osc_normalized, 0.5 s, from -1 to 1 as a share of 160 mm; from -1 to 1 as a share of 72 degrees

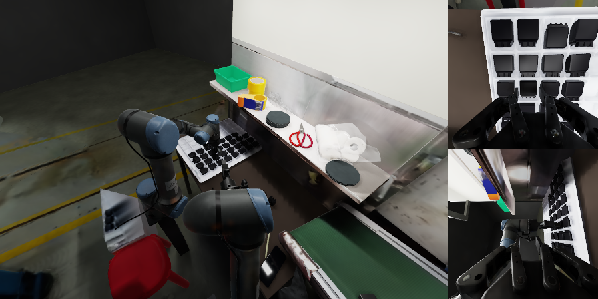R 389 193 252, 38 92 3, 2 2 -100, 39. L 462 426 74, 0 0 -100, -5 100 0, 49. Camera 74 -312 972, 37 59 -71, 85 -53 0

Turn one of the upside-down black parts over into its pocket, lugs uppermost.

[0.000, 0.000, 0.000, 0.000, 0.000, 0.000, 0.10, 0.009, -0.001, -0.035, 0.000, -0.002, 0.000, -0.21]
